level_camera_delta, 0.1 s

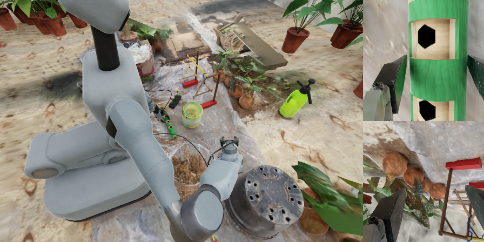R 288 837 498, 25 60 76, -96 24 12, 59. L -125 1119 832, 54 84 -9, -81 48 -35, 55. Camera 1149, 0 80 60, 100 0 0

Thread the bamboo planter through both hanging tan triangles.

R500500500500500500501 L499501501500500501459
